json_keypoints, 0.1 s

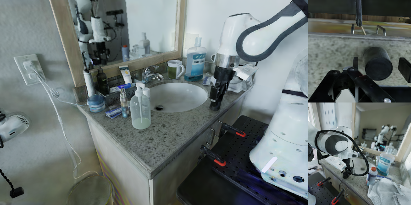R 262 -84 35, 1 2 -100, -1 100 2, 66. Camera 49 535 379, 61 -61 -50, -71 -70 -1
{"arm": {"points": [261.8, -85.6, 154.7, 263.1, -126.7, 34.0, 261.9, -40.4, 35.4]}}

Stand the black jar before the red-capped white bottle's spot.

{"arm": {"points": [263.7, -86.6, 155.4, 263.3, -108.9, 35.3, 264.2, -63.3, 35.5]}}
